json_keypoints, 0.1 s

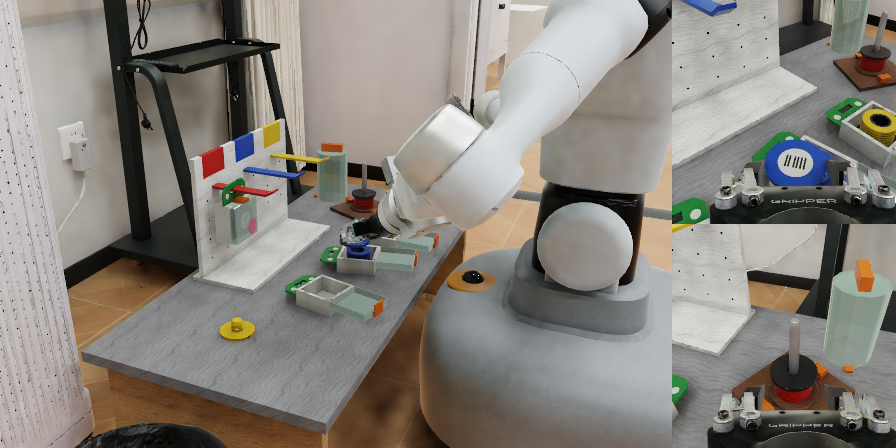R 468 -304 354, 78 26 -57, 32 -95 0, 57. L 415 46 344, 61 -54 -58, -67 -74 0, 59. Camera -23 1165 877, 36 -85 -38, -92 -39 0
{"right": {"points": [374.3, -335.5, 422.9, 455.4, -267.9, 354.2, 479.8, -340.8, 354.3]}, "left": {"points": [341.7, 111.5, 413.3, 388.4, 16.6, 344.2, 441.4, 75.6, 344.5]}}

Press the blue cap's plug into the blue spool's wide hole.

{"right": {"points": [374.9, -336.4, 423.4, 456.0, -268.6, 354.7, 480.5, -341.9, 354.7]}, "left": {"points": [349.4, 82.7, 414.1, 397.0, -9.2, 344.9, 442.9, 38.0, 345.2]}}
